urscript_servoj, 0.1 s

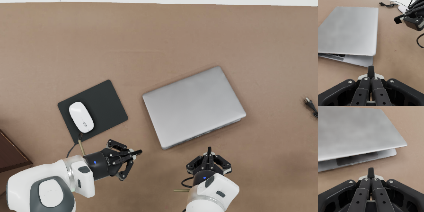R joints -5 -26 49 -152 -33 147 62, 393 -147 122, 58 -24 -78, 6 -94 34, 0. L joints -42 -14 7 -153 -102 143 113, 389 75 113, 22 -83 -52, -86 -41 29, 0. Camera 454 20 879, 11 -2 -99, -1 -100 1
servoj([-0.0817, -0.4543, 0.8552, -2.6498, -0.5688, 2.5595, 1.0793]) # right
rq_move(255) # right
servoj([-0.7285, -0.2415, 0.1303, -2.6735, -1.7756, 2.5023, 1.9764]) # left
rq_move(254) # left

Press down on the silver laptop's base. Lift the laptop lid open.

servoj([-0.2389, -0.4237, 1.0248, -2.6575, -0.7305, 2.6348, 1.2748]) # right
servoj([-0.7258, -0.0950, 0.1551, -2.6313, -1.9223, 2.3603, 2.2356]) # left
rq_move(255) # left
